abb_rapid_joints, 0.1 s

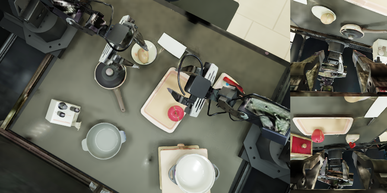R joints 3 -17 53 -10 -1 14, -24 -80 163, -5 82 -57, -100 0 9, 54. L joints -2 -11 49 20 -4 -33, -9 46 165, -5 -84 -54, 97 9 -23, 54. Camera 152 34 773, -12 -7 -99, -48 88 0
T_ROB_R: MoveAbsJ [2.7,-16.7,53.0,-9.5,-1.2,14.4], vmax, fine, tool0;
T_ROB_R: g_MoveTo 54.4;
T_ROB_L: MoveAbsJ [-1.6,-11.4,48.5,20.3,-4.0,-32.5], vmax, fine, tool0;
T_ROB_L: g_MoveTo 54.4;

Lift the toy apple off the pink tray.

T_ROB_L: MoveAbsJ [-1.5,-8.9,42.5,31.4,12.9,-51.0], vmax, fine, tool0;
